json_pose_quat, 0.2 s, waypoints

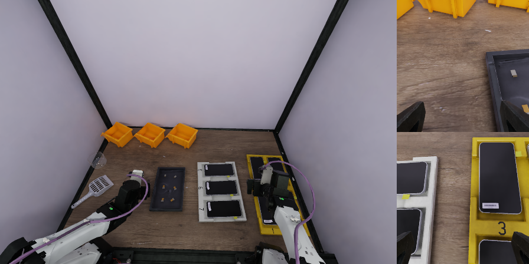R 303 -331 112, 72 6 -70, 4 -100 -5, 88. L 296 225 100, 85 2 -52, -1 -100 -6, 66. Camera -83 -48 859, 69 0 -73, 2 -100 1
{"right": {"position": [0.303, -0.331, 0.112], "rotation": [0.032, -0.921, -0.007, -0.389], "gripper": 0.088}, "left": {"position": [0.296, 0.225, 0.100], "rotation": [0.021, -0.871, 0.020, -0.490], "gripper": 0.066}}

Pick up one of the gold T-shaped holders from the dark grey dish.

{"right": {"position": [0.273, -0.345, 0.100], "rotation": [0.030, -0.966, -0.007, -0.256]}, "left": {"position": [0.268, 0.195, 0.094], "rotation": [0.019, -0.907, 0.022, -0.420], "gripper": 0.060}}
